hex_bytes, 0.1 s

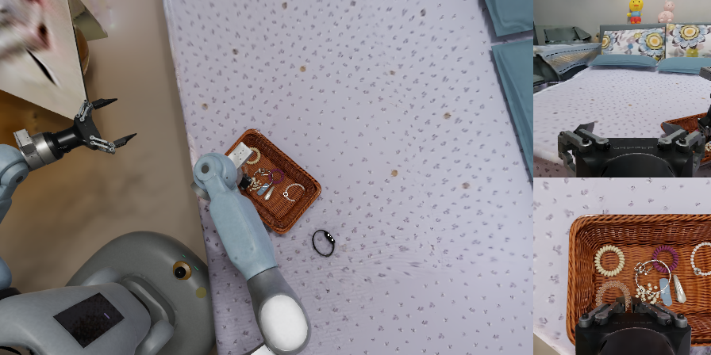R -68 1125 159, 15 98 12, 74 -3 -67, 10. L -353 918 282, 83 29 48, 50 0 -86, 104. Camera 1166, 0 99 13, 100 0 0

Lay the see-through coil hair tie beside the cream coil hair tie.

7EB7F182B8097FB800FF1800800800800800800000
